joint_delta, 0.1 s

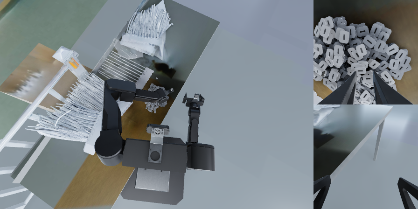R joints 4 6 0 -104 -6 -1 31, 446 -229 73, 93 1 -36, 1 -100 0, 99. L joints 68 -15 -107 93 67 32 -68, 407 12 35, 18 4 -98, -81 -56 -17, 25. Camera -5 4 1212, 29 2 -96, 10 -99 1

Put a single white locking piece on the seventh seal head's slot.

L505501501499499505497499
